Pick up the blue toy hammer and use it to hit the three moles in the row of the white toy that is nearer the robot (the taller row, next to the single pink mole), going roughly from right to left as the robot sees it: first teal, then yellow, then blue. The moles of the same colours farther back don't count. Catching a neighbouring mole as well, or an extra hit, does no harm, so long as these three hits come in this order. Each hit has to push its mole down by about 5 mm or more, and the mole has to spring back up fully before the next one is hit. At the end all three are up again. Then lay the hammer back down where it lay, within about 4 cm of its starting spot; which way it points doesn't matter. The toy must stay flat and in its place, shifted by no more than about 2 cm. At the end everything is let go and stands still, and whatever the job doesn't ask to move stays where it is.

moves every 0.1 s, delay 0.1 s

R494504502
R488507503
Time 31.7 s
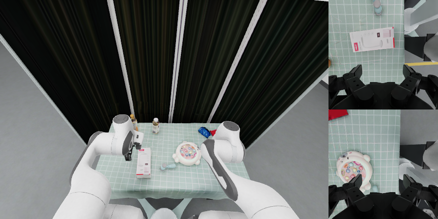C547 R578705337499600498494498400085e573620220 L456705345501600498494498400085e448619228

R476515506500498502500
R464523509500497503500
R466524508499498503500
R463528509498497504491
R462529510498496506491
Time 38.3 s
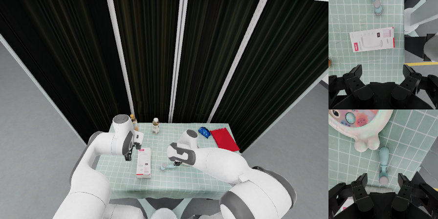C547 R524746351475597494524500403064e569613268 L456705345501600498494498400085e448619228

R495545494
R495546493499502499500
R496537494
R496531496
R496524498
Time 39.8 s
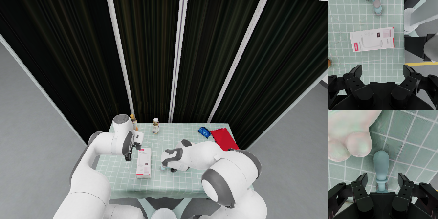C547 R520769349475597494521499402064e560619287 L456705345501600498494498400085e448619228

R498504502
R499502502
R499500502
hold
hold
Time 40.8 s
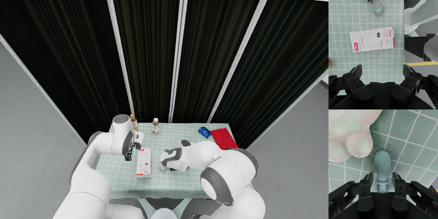C547 R519770349475597494521500402036e560620288 L456705345501600498494498400085e448619228

R500500500500500500468
R500500500500500500475
R500500500500500500476
R500500500500500500476
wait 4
R500492500
R500485500
R501468500
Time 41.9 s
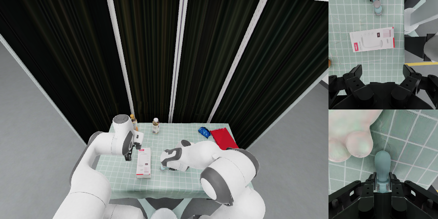C547 R519770349475597495521500402024e560620287 L456705345501600498494498400085e448619228

R501452499500500499490
R507441499500501496490
R513435499500501494490
R524441501501501492490
R532449502501501490490
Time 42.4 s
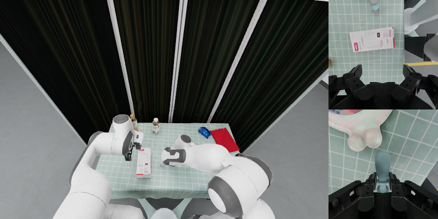C547 R519756353477597496522502402024e564616278 L456705345501600498494498400085e448619228

R543463506500502489490
R550474509500502489490
R544484507499502491490
R545491510499502491490
R545494512499502490490
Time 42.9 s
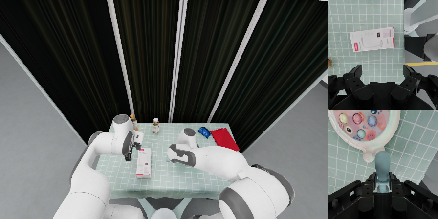C547 R530745357486599499522502403024e569613269 L456705345501600498494498400085e448619228

R549495515500502489490
R551496517500502489490
R552496519499502490490
R553498520499502491490
R540499514498502493490
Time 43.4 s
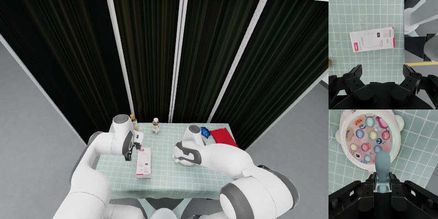C547 R546744364495600502522503402024e571613270 L456705345501600498494498400085e448619228

R540500515498501494490
R542500515497500496490
R547499519497500496490
R541499515497500497490
R542499515497499497490
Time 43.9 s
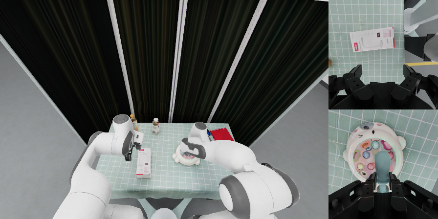C547 R559744370497600503520503402024e573614274 L456705345501600498494498400085e448619228

R543500516497499497490
R543499516497499497490
R544500516497499497490
R540501514497499497490
R535502512497499497490
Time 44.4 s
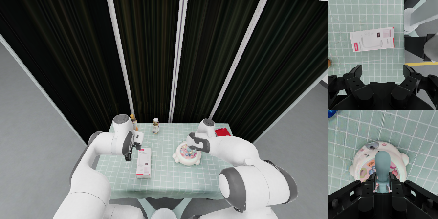C547 R572744377498600503520503402024e575615278 L456705345501600498494498400085e448619228

R527502508496499497490
R523502505496499498490
R520502504497500498490
R519502503497500498490
R518502502497500498490
